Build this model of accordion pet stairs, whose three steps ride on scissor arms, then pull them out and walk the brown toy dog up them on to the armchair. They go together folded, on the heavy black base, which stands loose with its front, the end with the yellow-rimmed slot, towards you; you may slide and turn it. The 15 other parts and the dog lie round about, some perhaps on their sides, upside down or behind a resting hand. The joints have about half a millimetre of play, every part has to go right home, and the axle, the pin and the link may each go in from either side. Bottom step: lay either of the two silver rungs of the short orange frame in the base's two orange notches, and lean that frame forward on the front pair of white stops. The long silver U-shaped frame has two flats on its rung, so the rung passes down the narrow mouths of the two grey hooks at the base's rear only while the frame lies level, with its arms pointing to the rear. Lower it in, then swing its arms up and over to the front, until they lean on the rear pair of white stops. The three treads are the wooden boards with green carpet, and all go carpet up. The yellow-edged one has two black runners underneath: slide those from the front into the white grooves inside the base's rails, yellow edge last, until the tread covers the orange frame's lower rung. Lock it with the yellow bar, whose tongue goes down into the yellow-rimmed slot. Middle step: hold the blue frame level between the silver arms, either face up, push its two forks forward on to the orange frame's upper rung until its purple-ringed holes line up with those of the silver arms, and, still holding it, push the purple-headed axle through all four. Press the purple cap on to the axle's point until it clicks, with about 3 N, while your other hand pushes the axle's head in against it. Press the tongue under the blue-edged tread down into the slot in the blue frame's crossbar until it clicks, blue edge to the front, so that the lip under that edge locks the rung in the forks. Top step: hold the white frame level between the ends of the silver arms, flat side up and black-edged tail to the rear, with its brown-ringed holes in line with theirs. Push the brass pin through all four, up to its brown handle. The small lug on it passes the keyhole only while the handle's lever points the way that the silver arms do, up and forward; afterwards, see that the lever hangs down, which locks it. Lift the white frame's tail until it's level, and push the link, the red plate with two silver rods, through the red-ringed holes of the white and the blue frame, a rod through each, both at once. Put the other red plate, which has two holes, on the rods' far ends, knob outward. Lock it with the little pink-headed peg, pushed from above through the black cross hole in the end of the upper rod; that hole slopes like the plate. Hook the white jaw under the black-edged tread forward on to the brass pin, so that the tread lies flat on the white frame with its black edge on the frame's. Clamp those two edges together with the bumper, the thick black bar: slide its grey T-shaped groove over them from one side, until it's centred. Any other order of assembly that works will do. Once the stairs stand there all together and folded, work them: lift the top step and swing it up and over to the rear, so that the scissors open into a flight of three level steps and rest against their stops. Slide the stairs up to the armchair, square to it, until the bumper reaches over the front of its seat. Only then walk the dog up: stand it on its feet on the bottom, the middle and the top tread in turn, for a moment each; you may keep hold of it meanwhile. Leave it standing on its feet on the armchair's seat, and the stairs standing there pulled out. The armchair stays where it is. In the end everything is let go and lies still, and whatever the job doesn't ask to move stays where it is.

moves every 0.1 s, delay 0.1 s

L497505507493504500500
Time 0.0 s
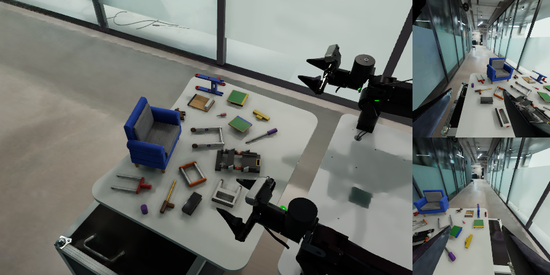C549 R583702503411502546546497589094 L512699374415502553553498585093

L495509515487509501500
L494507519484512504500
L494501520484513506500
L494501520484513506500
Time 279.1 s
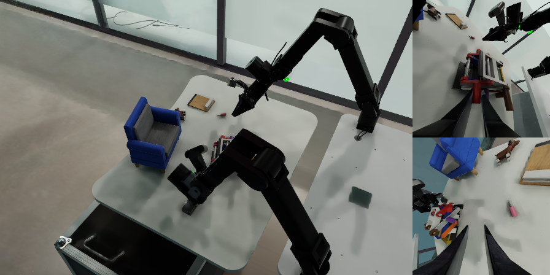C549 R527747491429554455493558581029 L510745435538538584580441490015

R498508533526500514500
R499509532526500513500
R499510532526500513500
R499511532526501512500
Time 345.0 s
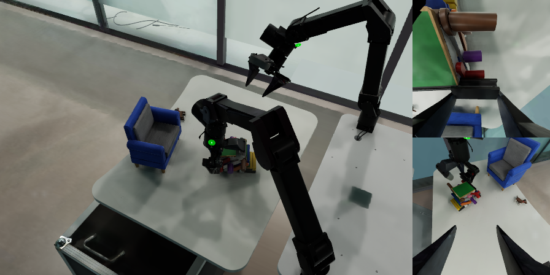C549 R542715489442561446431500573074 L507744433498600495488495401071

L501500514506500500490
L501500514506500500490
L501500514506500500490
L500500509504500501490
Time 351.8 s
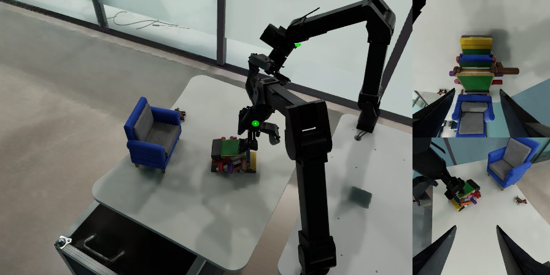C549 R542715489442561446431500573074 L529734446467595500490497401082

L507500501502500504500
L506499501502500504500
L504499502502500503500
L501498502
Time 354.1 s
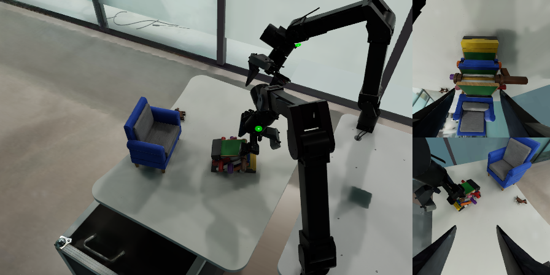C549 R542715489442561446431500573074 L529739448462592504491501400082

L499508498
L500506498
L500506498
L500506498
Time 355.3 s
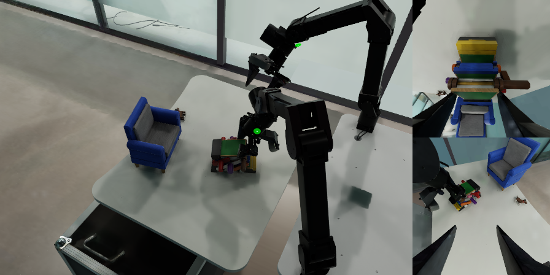C549 R542715489442561446431500573074 L528741447462593502491499400072

L501500501500500500495
L501500500500500500507
hold
hold
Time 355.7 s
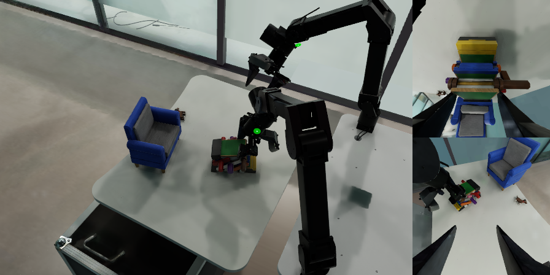C549 R542715489442561446431500573074 L528741447462593502491499400072

hold
L499497501500500502500
L498494501501500504500
L494490501501500506500
L491486501501500509500
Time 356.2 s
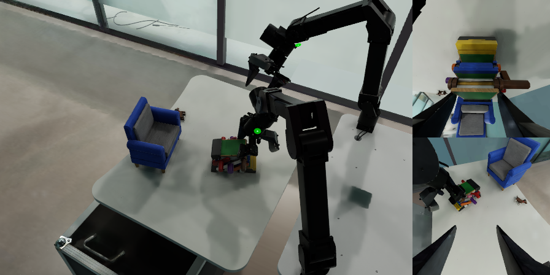C549 R542715489442561446431500573074 L528741447461592502490498400072

L484481502501500508500
L477475502502500508500
L471473502502500507500
L468474503501500506500
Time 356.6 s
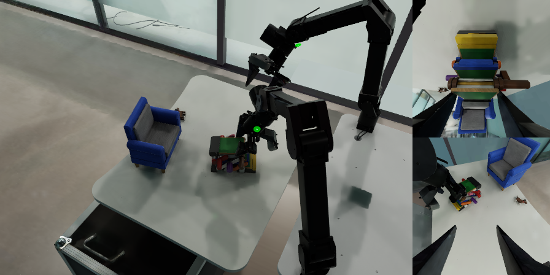C549 R542715489442561446431500573074 L526738447458591502489498401072

L466477503501499506500
L466481503501499505500
L467488503501500504500
L468491503501500504500
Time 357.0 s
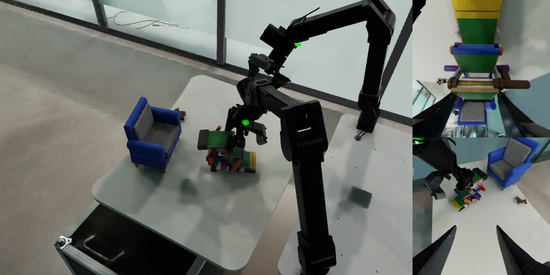C549 R542715489442561446431500573074 L516732448456590503490498401072

L468495503501500503500
L472498503
L480499502
L485501501
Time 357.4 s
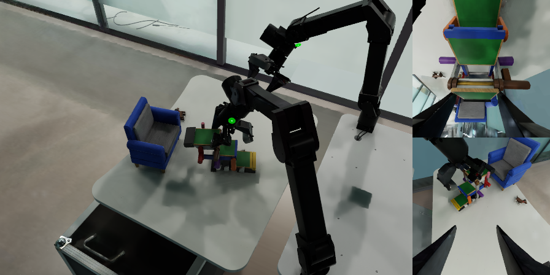C549 R542715489442561446431500573074 L505731449454589504490499400072

L488502501499500499500
L488503500
L490502500
L493502500
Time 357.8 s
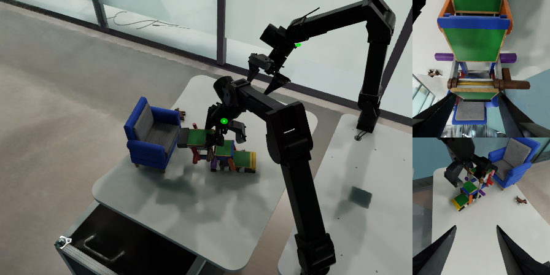C549 R542715489442561446431500573074 L500732450455589503491499400072

L495501499500500499500
L495501499
L494502500500500498500
L495502500
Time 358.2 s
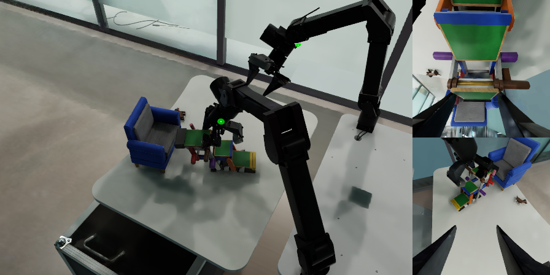C549 R542715489442561446431500573074 L498732450455589503491499400072

L497501499
hold
hold
hold
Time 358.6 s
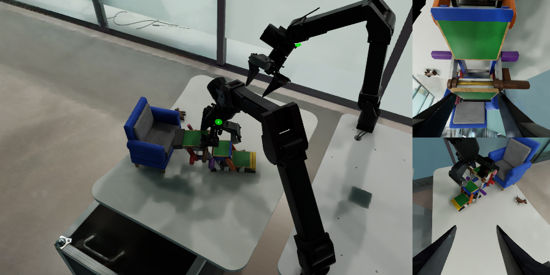C549 R542715489442561446431500573074 L497733450456590503491499400072

hold
L499499499500500499517
L500500499500500500517
L500500499500500500510
hold
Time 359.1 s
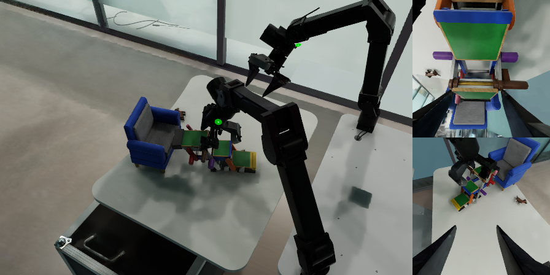C549 R542715489442561446431500573074 L497733450457590503491499400088

L499499500
hold
L499499500
L499498501
L499498500
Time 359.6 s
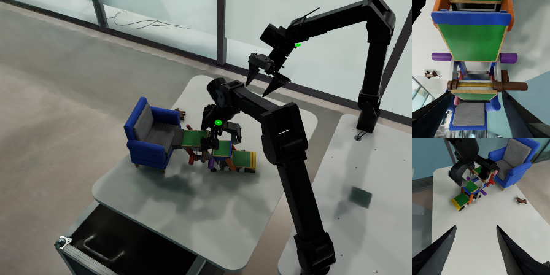C549 R542715489442561446431500573074 L497733450457590503491499400088

L499498500
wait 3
R487507504500506499500 L503492500
R474514508500512498500 L508484499
R469517510501514498500 L510481499
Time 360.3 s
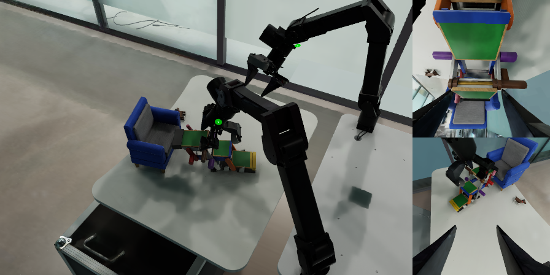C549 R540716489441561448434500575074 L497732449457590504490499400088

R468517511501515498496 L519487499
R466517511502516498500 L526495497499500498500
R467516511502515498500 L528499496498500498500
R467515512502515499495 L529508496499500497500
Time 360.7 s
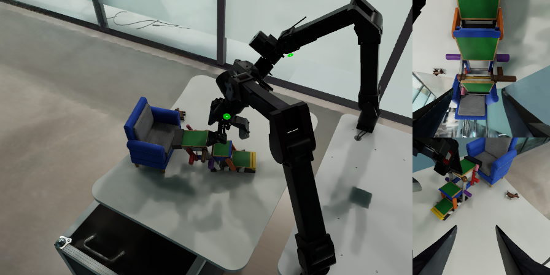C549 R529724492435565460448501585071 L504727450457590504489499401088

R465516513502516499495 L531515495499499497500
R467514511502515499500 L529517498500499497500
R467514511502515499495 L529517500501499497505
R466515512502515499495 L530517499501499496505
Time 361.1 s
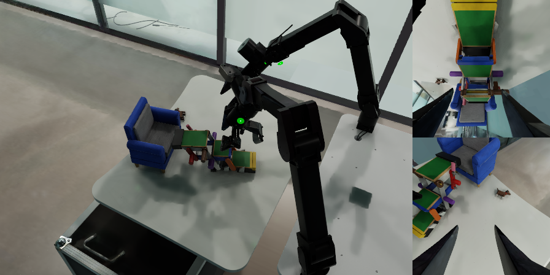C549 R517730494431567473464501593066 L515731448459591502489498401089

R468515511502515499500 L529517499501499496500
R468514511501515499495 L529518499501500496500
R466514512502516499495 L530519499501500496500
R469514512502515499500 L529518499500499496500
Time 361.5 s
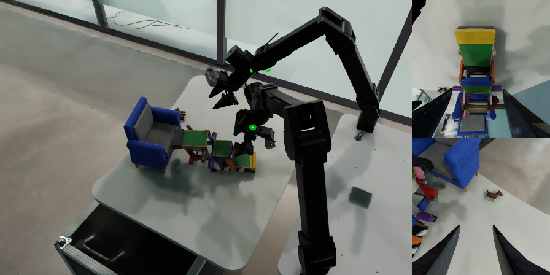C549 R505737497430570486480500598059 L526738447462593502488498401093

R469515511502515499500 L523521500500499497500
R469515511502515499500 L517526499
R472515510502515499500 L513529498500499497500
R484509507501510499500 L509520499
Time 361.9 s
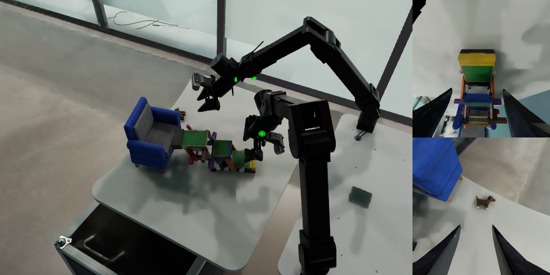C549 R493743500430571500497498600058 L533745446464593503489499401093

R487508507501507499500 L505510501
R486508507501506500500 L504505501
R487510507501506500500 L504505499
R490508504501505499500 L503505499
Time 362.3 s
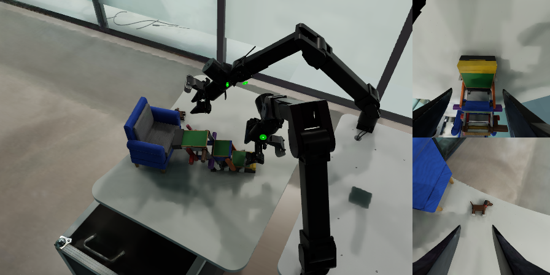C549 R488747501431572505505497600058 L534747446465594504489500401093

R491505504501504500500 L503505499
R492503504501504500500 L503505499
R493504505501504500500 L503504499
R493504505502504500500 L502502499
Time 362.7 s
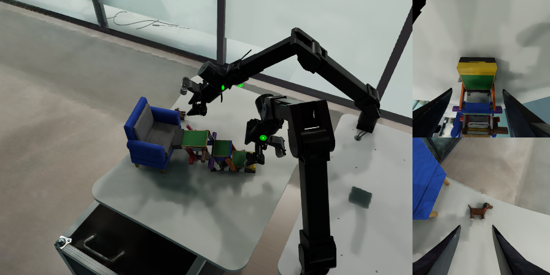C549 R485750502432572508508497600058 L535748446466594503489499401093

R493504504502503500500
R494503503501503500500
R497502503
R498500503
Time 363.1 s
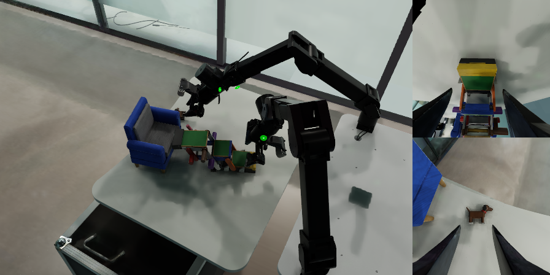C549 R483751502432573509510497599058 L535748446466594503489499401093

R498499503
R499499503
R499499503
R499499503
R499499502
